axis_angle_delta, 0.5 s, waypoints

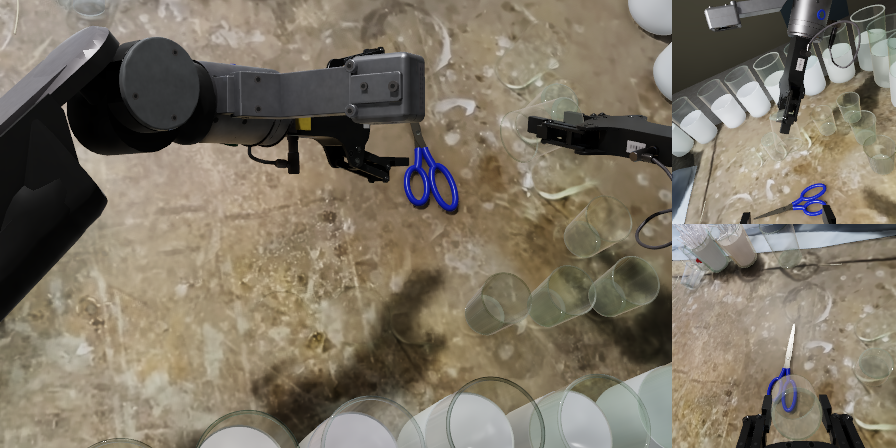R 475 -427 168, 58 37 -72, 19 -93 -32, 45. L 476 -249 203, 15 -85 -50, -92 6 -39, 70. Camera 142 2 864, 33 -25 -91, -17 -96 21

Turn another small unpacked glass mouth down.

right position: 0.8 -7.8 -7.3; rotation: -0.86 0.38 0.34 24.1; gripper: 0.0
left position: -0.1 -0.1 -0.1; rotation: 0.13 0.95 -0.29 0.2; gripper: 7.0
